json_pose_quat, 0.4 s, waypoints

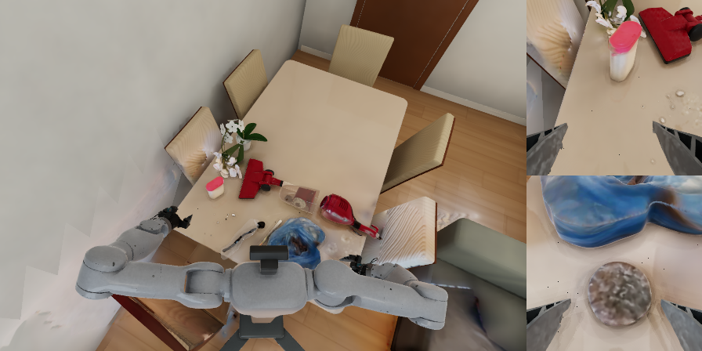R 142 -357 28, 30 65 -70, 91 -42 0, 76. L 357 368 176, 65 -28 -70, -39 -92 0, 74. Camera -146 38 1389, 50 -3 -86, -1 -100 2
{"right": {"position": [0.142, -0.357, 0.028], "rotation": [0.210, -0.777, -0.494, -0.328], "gripper": 0.076}, "left": {"position": [0.357, 0.368, 0.176], "rotation": [0.079, 0.904, -0.184, 0.377], "gripper": 0.074}}

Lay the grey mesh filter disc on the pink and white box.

{"right": {"position": [0.150, -0.342, 0.018], "rotation": [0.211, -0.777, -0.495, -0.327]}, "left": {"position": [0.357, 0.367, 0.176], "gripper": 0.075}}
